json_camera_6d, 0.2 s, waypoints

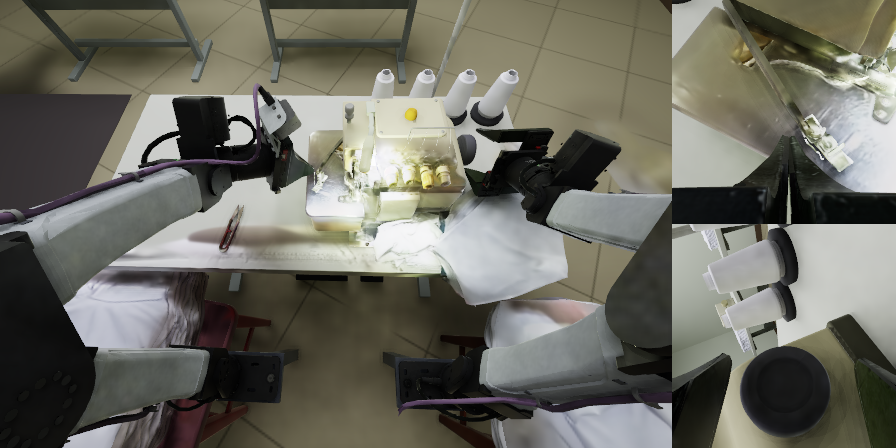R 310 -158 569, -11 -63 77, -1 77 63, 87. L -56 -112 517, 85 -24 48, 45 80 -40, 0. Camera 554, -2 -41 -91
{"right": {"position": [0.310, -0.158, 0.569], "rotation": [0.994, -0.063, 0.086, -0.006, 0.775, 0.632], "gripper": 0.087}, "left": {"position": [-0.056, -0.112, 0.517], "rotation": [0.284, -0.557, -0.781, 0.449, 0.797, -0.405], "gripper": 0.000}}

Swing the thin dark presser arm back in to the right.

{"right": {"position": [0.283, -0.173, 0.576], "rotation": [0.995, -0.069, 0.066, 0.009, 0.755, 0.655], "gripper": 0.087}, "left": {"position": [-0.016, -0.099, 0.519], "rotation": [0.280, -0.542, -0.792, 0.446, 0.804, -0.393], "gripper": 0.000}}
